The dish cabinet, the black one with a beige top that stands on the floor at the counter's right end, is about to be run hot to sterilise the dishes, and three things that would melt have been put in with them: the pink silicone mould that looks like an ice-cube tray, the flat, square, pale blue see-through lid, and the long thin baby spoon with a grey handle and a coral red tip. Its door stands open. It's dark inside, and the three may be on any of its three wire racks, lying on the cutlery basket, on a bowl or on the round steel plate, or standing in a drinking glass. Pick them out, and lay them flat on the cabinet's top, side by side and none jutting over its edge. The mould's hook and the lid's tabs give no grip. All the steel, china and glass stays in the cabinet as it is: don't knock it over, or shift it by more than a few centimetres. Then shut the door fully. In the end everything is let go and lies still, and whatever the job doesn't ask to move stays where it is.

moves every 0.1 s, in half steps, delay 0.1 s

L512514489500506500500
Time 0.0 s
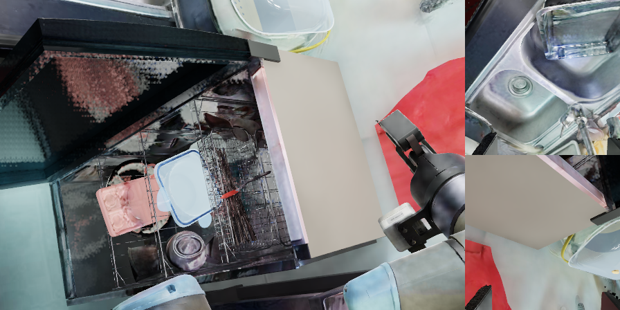C543 R647572320542555572414497551088 L514574391523588542413499549088

L524526478500512500500
L546550459498522501500
L560564447498528501500
L574582432497534499500
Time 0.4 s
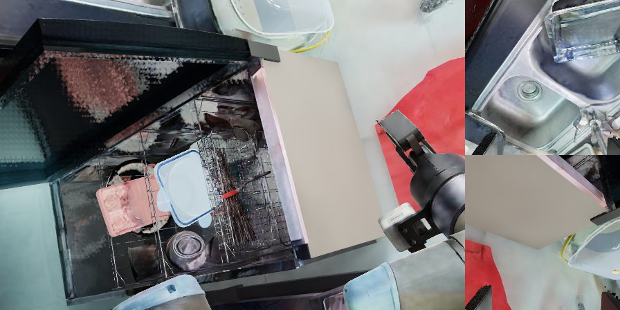C543 R647572320542555572414497551088 L520580386526588540418499557088

L580586426497538499500
L583592423497540499500
L583590423498540501500
L583592423498538501500
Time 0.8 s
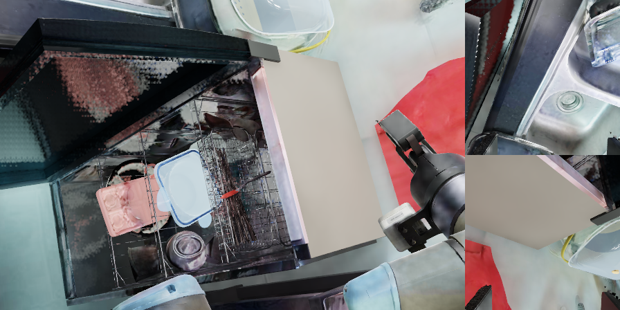C543 R647572320542555572414497551088 L534596373535589531434500575088

L583590423498538501500
L573586430497536499500
L567580436498534501500
L550578454498524501500
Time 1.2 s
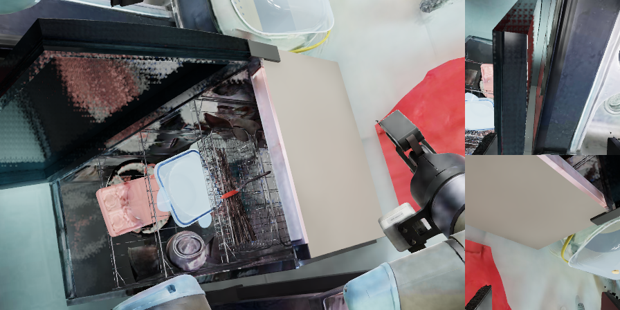C543 R647572320542555572414497551088 L549612359541589521453501588088

L538580465498516501500
L520580482498506501500
L512578489
L502560504
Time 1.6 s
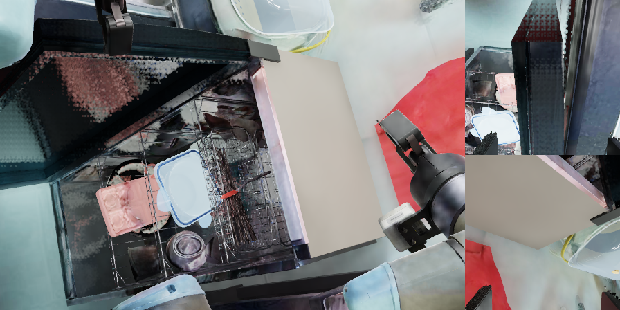C543 R647572320542555572414497551088 L555627353542589516462501592088

L498542513
L493520529
L488510541
L487502543
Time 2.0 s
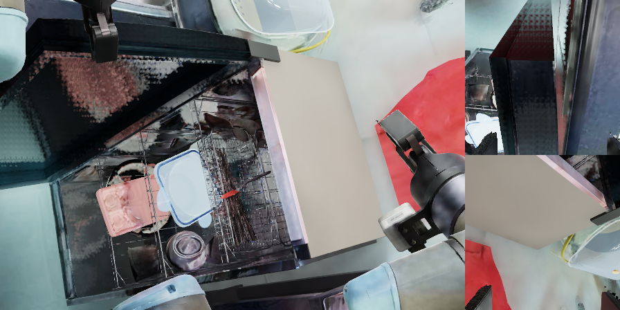C543 R647572320542555572414497551088 L554634356542590516462501592088

L489500538
L495498521
L499498510
hold
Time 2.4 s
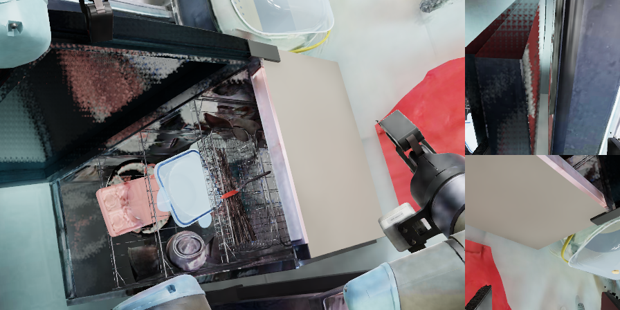C543 R647572320542555572414497551088 L553634362542590516462501592088

hold
hold
L498500508
L494500515
L493498517
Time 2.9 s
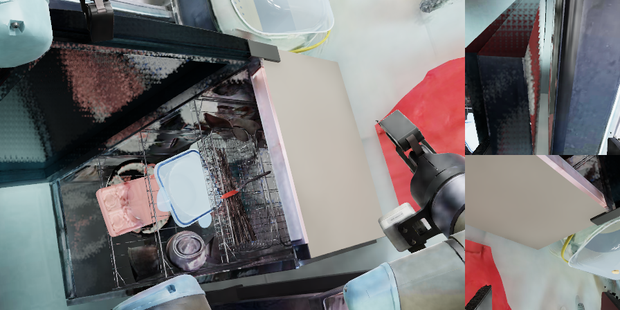C543 R647572320542555572414497551088 L552634363542590516462501592088

L496494514
L500478509
L503466505
L512452498
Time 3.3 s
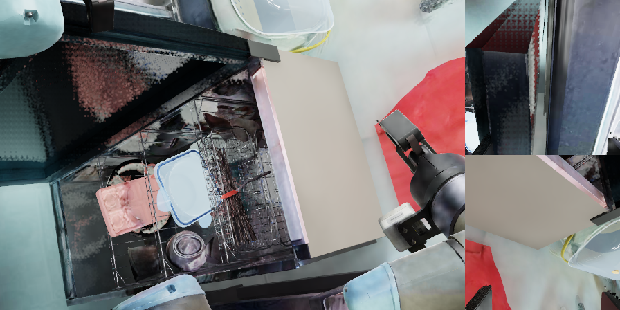C543 R647572320542555572414497551088 L552632365542590516462501592088

L517448493501500497500
L538448482498496492500
L552456474498494488500
L583458457495488482495
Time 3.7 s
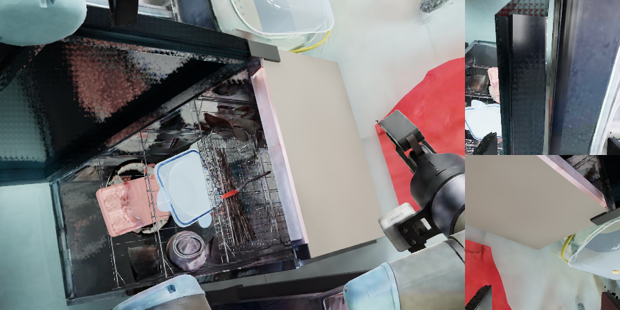C543 R647572320542555572414497551088 L557623363544588516461503592088

L602458444493486479495
L617470431487482475492
L615486428484480475500
L605512433483476477494
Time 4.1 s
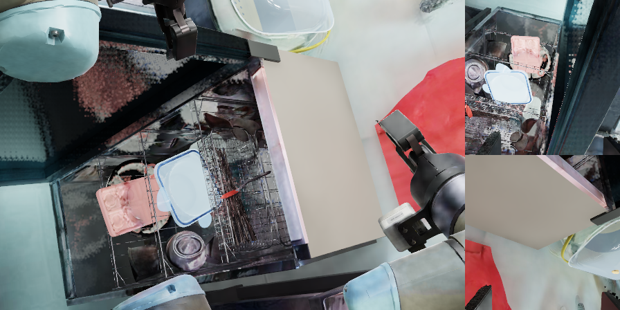C543 R647572320542555572414497551088 L575616352555582515453515587081

L594530442482476480500
L585558456480474484494
L583574464479472482500
L578600476476466481492
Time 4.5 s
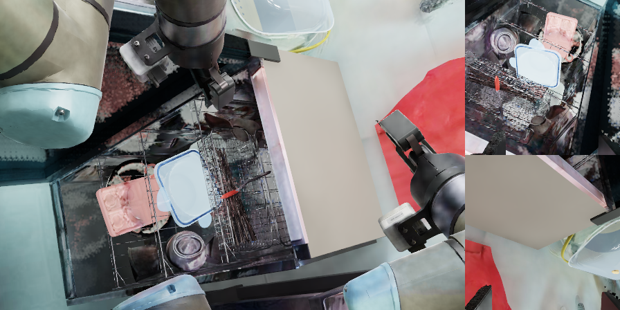C543 R647572320542555572414497551088 L593622342563576515443532576075

L575616484475464479495
L570630491473462480492
L566632496473464480500
L560636497474464478492
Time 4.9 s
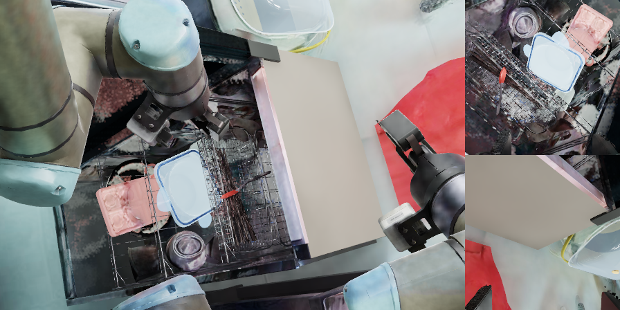C543 R647572320542555572414497551088 L608643339569570518434551555067

L556636499473466476495
L555638500473466471492
L553636501474468469500
L548640501474472464492
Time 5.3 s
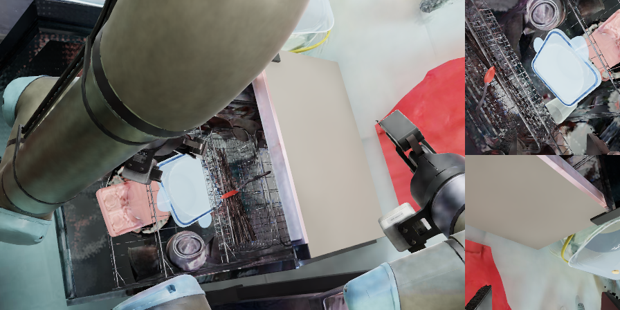C543 R647572320542555572414497551088 L619668339576561523435570529058

L546640500473474463495
L540640506472480458492
L535638510474482457500
L524620519478490460494
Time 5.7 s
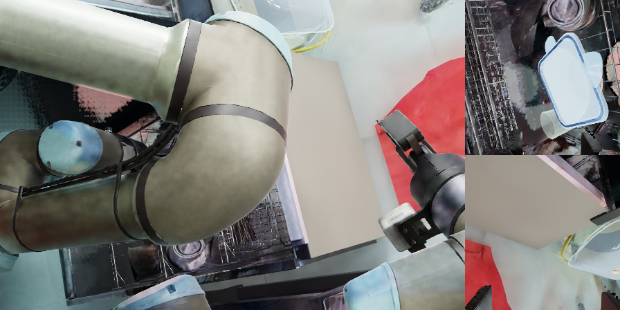C543 R647572320542555572414497551088 L627693339586545526452588506050

L517602523481494465500
L510568522486498474500
L507550517489498481500
L503522510495500491500
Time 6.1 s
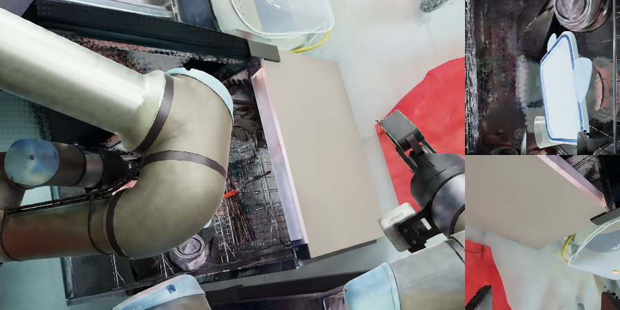C543 R647572320542555572414497551088 L631710343593529525472596494045

L500512504
hold
hold
hold
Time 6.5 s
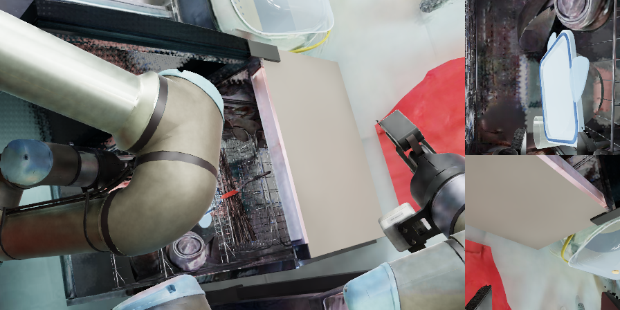C543 R647572320542555572414497551088 L631712343593526524475596493045

L511516508503496494500
L522532515506492485500
L536554524509486475495
L545566528510484469495
L544560526510484472494
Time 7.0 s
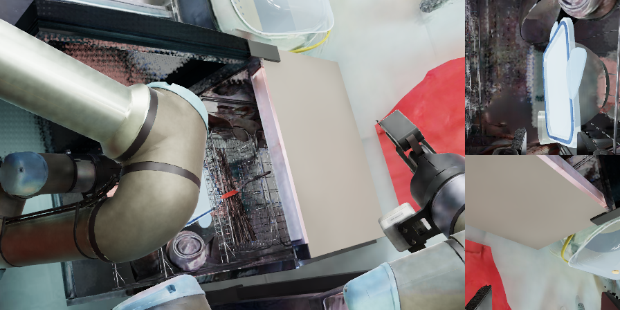C543 R647572320542555572414497551088 L636719346594515531486599495043

L537548525508486477500
L536526524505484488500
L542516527503480494500
L540504524502478499500
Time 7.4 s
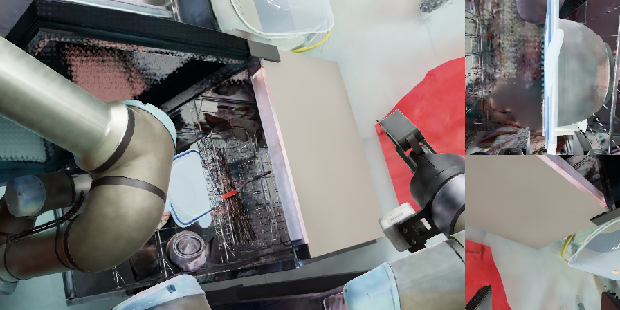C543 R647572320542555572414497551088 L644726351591501541499600499039

L534502520500480500500
L518502513500490500462
L510500506500496500462
L503498501500500500464
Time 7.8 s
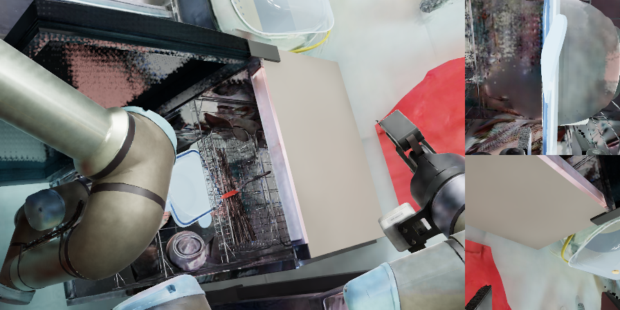C543 R647572320542555572414497551088 L649727355587501550499600500028

L500502500500500500482
L500500500500500500492
L500500500500500500492
L496490502500500500492
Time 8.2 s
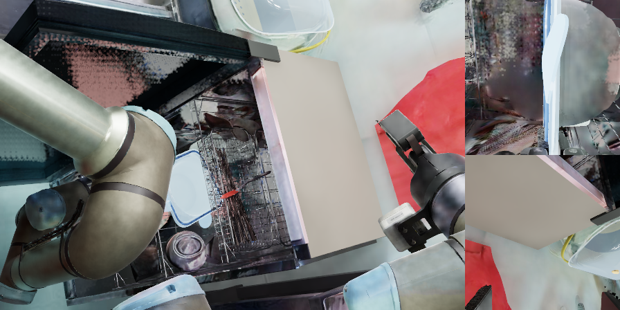C543 R647572320542555572414497551088 L650727355587501550500600500009

L496478502
L487466498
L480462497
L484474495
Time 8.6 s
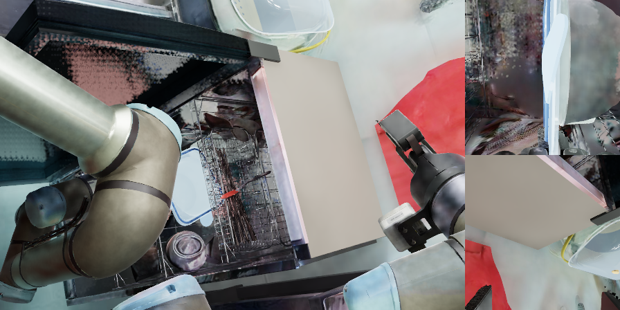C543 R647572320542555572414497551088 L648723355587501550499600500009

L495488498
hold
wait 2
L483496493500504496492
L465492485501508493492
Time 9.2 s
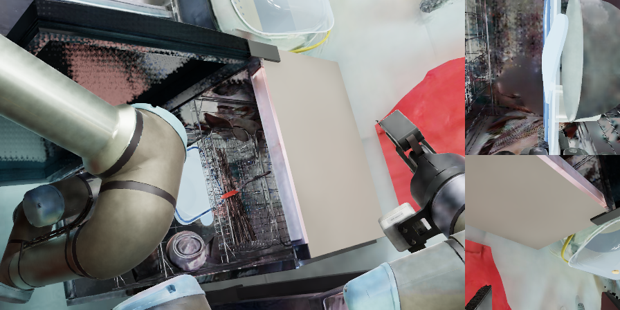C543 R647572320542555572414497551088 L646721354587500550500600500009

L428488473503516489492
L409484463507520487492
L386472455507526487492
L380462452506528490492
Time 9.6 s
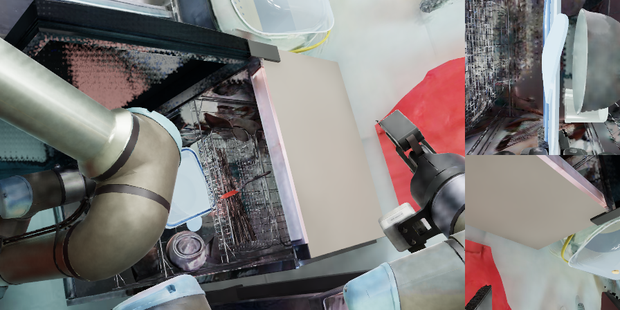C543 R647572320542555572414497551088 L633718350591493541507600502009

L390448458504528495492
L405440463503526501492
L431424474500522504492
L445414478500518504492
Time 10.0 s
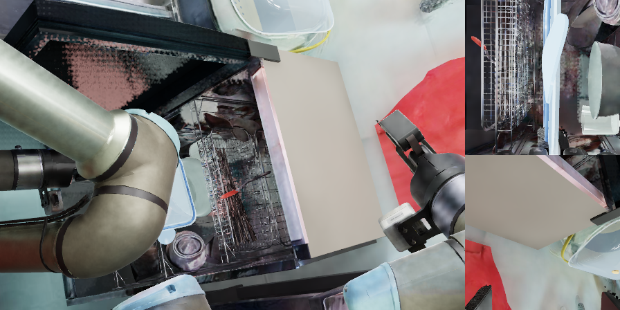C543 R647572320542555572414497551088 L614708342597490524510599503009

L468394483499514507492
L479382482499512510492
L492366482497510511492
L496364477498508508492
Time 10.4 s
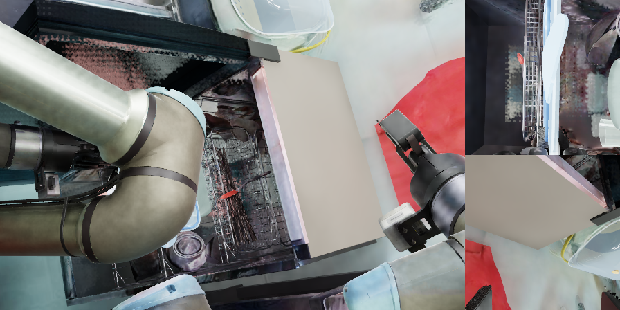C543 R647572320542555572414497551088 L607688338599495515505600501009

L498360476498506505492
L496360472498506501492
L494360476499506498492
L491360480500508496492
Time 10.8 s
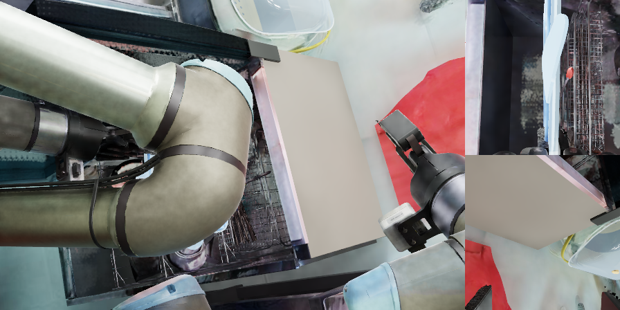C543 R647572320542555572414497551088 L607663334599498511502600500009

L495360482501508493492
L499364485501506490492
L512382489501504490492
L521400493501502493492
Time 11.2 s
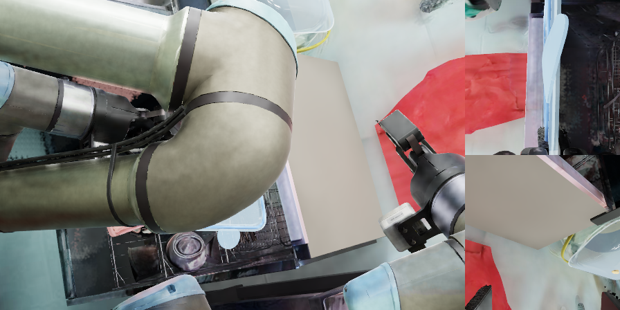C543 R647572320542555572414497551088 L606638331600493507507600500009

L541424500
L555436504500498500492
L586448512499494507492
L607452516500492512492
